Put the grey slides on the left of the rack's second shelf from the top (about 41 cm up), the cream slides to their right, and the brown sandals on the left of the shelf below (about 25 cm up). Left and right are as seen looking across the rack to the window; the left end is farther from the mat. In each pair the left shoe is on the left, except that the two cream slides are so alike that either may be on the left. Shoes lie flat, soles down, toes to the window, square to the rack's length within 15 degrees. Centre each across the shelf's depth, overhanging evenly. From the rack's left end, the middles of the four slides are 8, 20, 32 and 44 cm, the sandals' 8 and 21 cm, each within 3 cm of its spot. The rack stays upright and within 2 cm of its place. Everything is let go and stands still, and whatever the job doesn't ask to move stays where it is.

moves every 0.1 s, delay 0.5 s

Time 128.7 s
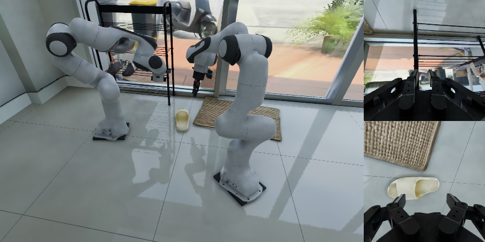C536 R522670550477594476502476403085e564565459 L470648583501552586401492506024e365565504

R506497495 L511526482501499503500
R505498496501500501500 L510527483501499503512e539495516
R505498496 L511526484501498503512
R506498496 L511527483501499503509
R503500498 L511526483501499503500
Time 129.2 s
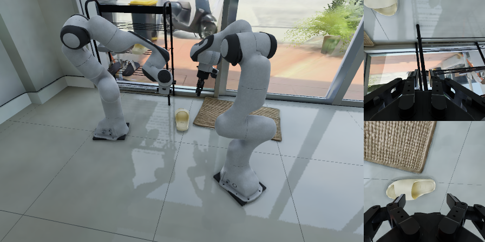C536 R526667547475594478501477403085e564562453 L476662573497551586401485505024e384559510

L510526483502499503500
L510527482502499503500
L510527482
L510526482501500502500
L509524484502500503500
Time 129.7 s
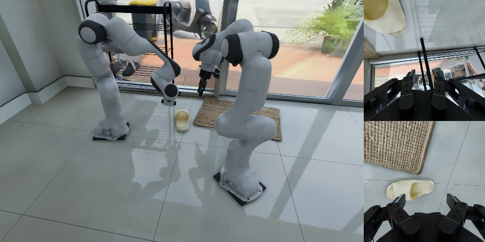C536 R528666545474594478501478402085e564561450 L482675565494550586402481504036e403558516

L508522485502499502500
L507520487502499502500
L506517489
L505515490
L504513491501500501500
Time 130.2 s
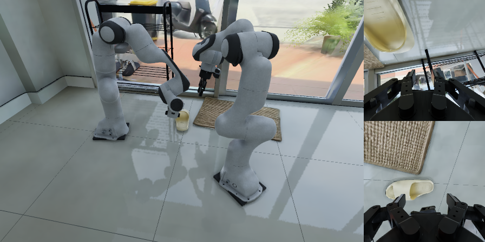C536 R528666545474594478501478403085e564561450 L487689555491548587403476504036e423563522

L503511493
L501506496
L501505497
L501504497501500501500
L501505496
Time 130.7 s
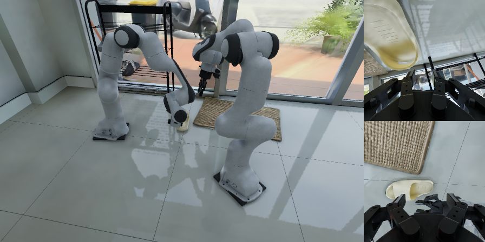C536 R528666545474594478501478402085e564561450 L490699549490546588403474503036e437570524

L501506497
L501504498
L501503498
L500504497
L500504497501500501500
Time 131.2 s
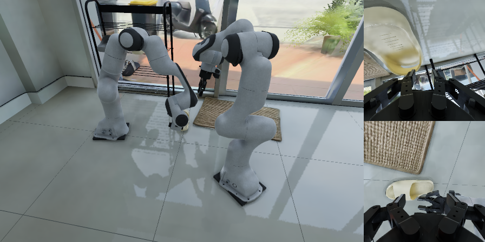C536 R528666545474594478501478402085e564561450 L491702546490545589404473503036e442573525

L500503499
hold
hold
hold
hold
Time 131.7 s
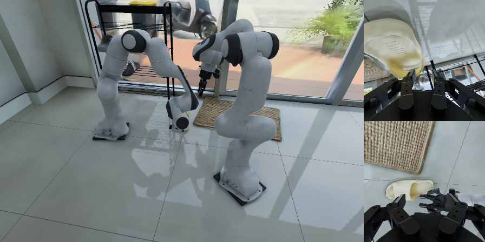C536 R528666545474594478501478402085e564561450 L492705545490545589404473503036e444575524

hold
L498504507
L497509514
L497513518
L497514517
L498510514
L499508514
L499507513
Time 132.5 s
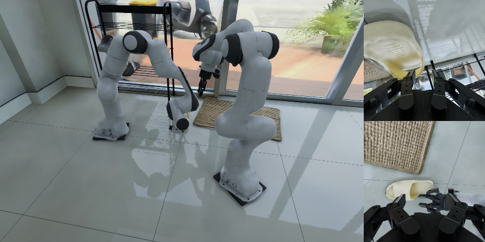C536 R528666545474594478501478402085e564561450 L491706547489544589404472502036e446576525

L499508512
L499507509
L499506508
L499505507
L499505506
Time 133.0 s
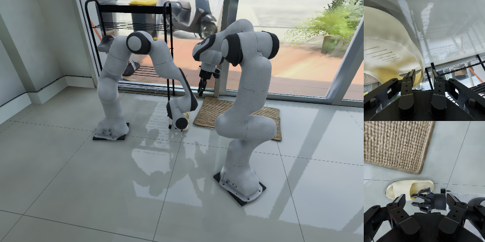C536 R528666545474594478501478402085e564561450 L490711556489544589404472502036e447578528

L500503503500500499464
L500502501500500499464
L500501500500500500467
L500501500500500500476
L501501500500500500485
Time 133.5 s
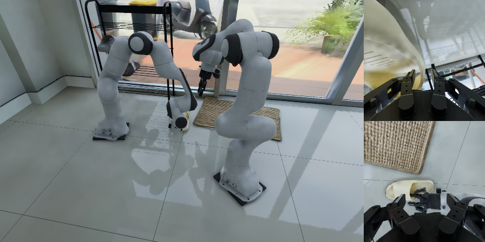C536 R528666545474594478501478402085e564561450 L490713560489544589404472502036e448579530

L501501500500500500491
L501497500500500500492
L500493500500500500493
L500485500
L499479499
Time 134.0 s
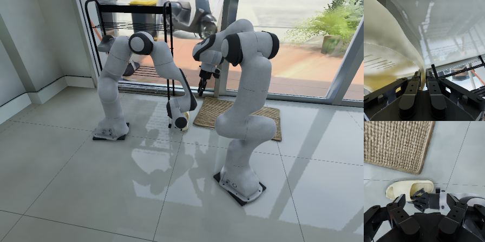C536 R528666545474594478501478402085e564561450 L489713560489544589404472502008e448579530

L499475499
L498475500
L498486500
L498496500
L498503500
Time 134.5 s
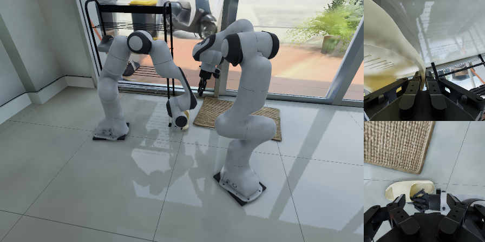C536 R528666545474594478501478402085e564561450 L490708560490544589404473502007e445577530

hold
hold
hold
hold
hold
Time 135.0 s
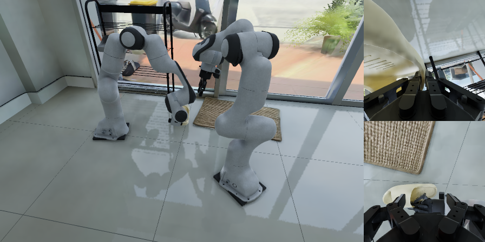C536 R528666545474594478501478402085e564561450 L489703560489544589404472502007e439571528

L495490501
L490480502501499501494
L484467503501498502494
L483462502501498502494
L480457503502498501494
L478454504502498501494
L477454504502498501494
L478454503501498501494
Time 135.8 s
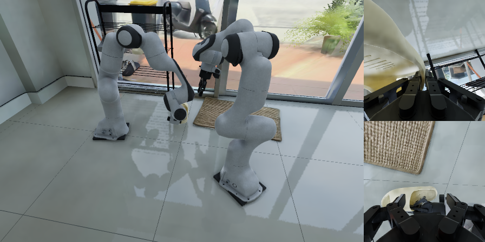C536 R528666545474594478501478402085e564561450 L486695561488543590404471501007e432568526

L477455504501498501494
L477455504501498500494
L476455504
L476456504501499500494
L475456506e441512491
